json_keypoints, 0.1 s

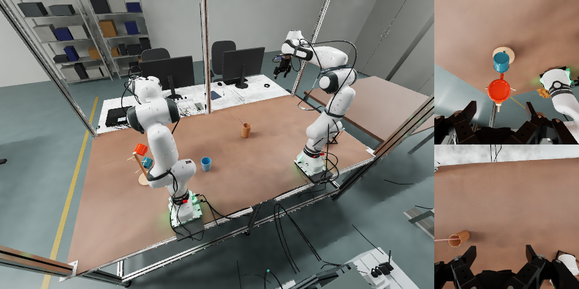R 574 -532 492, 8 -1 -100, -3 -100 0, 89. L 417 627 363, -51 36 -78, -55 -84 -3, 89. Camera -558 478 1093, 66 -25 -71, -35 -94 0
{"right": {"points": [563.7, -531.0, 611.6, 575.5, -477.0, 491.9, 571.8, -586.3, 492.2]}, "left": {"points": [478.7, 583.7, 456.4, 387.2, 581.3, 361.5, 446.9, 672.8, 364.6]}}

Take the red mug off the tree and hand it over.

{"left": {"points": [469.6, 593.2, 443.3, 373.2, 600.7, 353.6, 440.0, 687.3, 355.8]}}
